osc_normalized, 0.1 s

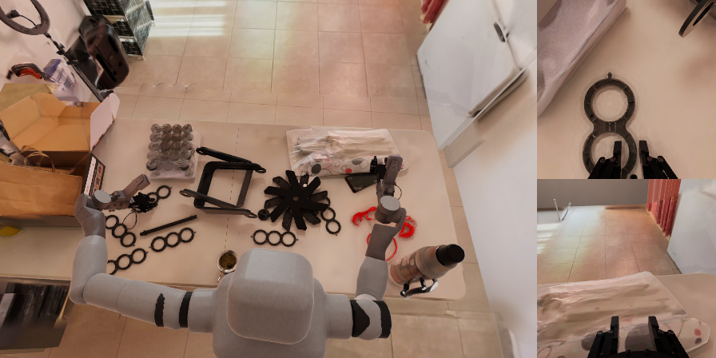R 593 -421 155, 94 -10 -31, -11 -99 0, 35. L 422 518 13, 32 -44 -84, -80 -60 0, 20. Camera -19 -2 1242, 42 2 -91, 5 -100 0

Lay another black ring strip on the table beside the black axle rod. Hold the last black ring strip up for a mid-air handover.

[0.000, 0.000, 0.000, 0.000, 0.000, 0.000, -0.02, 0.002, 0.003, 0.011, 0.000, 0.000, 0.000, 0.41]
